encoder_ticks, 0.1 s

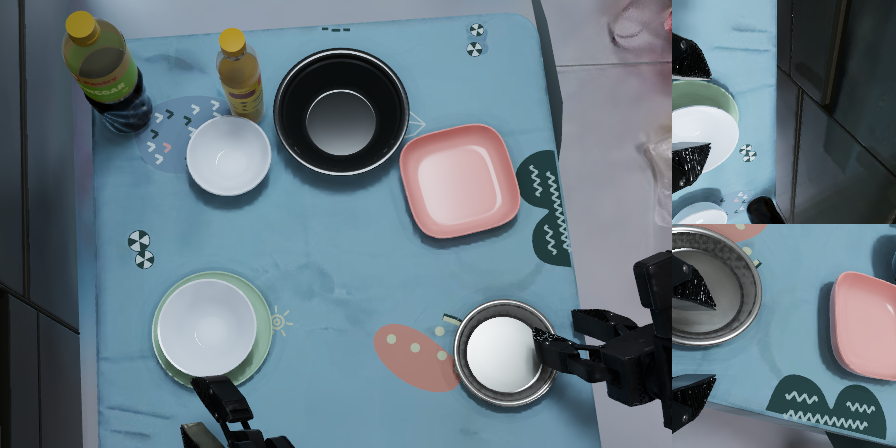R joints 8 -66 34 -111 -72 23 -7, 313 -241 30, 42 42 -81, 33 -90 -29, 23. L joints 22 11 -49 -103 35 -54 75, 257 158 104, 62 47 -62, 78 -30 55, 19. Camera 163 23 1158, 25 -2 -97, -9 -100 0
2136,1298,2436,785,1225,2308,1968,23,2303,2179,1488,872,2444,1432,2899,19

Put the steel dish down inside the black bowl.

2126,1306,2440,793,1225,2319,1970,0,2303,2179,1488,872,2444,1432,2899,20
